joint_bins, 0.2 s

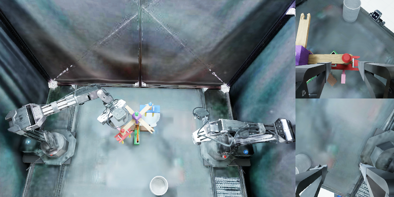R joints 1 -44 33 -2 92 71, 0 -310 251, 0 14 -99, 36 -92 -13, 51. L joints 28 -4 8 -35 79 74, 67 91 257, -45 -38 -81, -71 70 7, 46. Camera -253 -18 1228, 43 -3 -90, 1 -100 3

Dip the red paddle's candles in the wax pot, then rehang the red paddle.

128 128 128 128 128 128 218 128 123 137 126 121 134 195
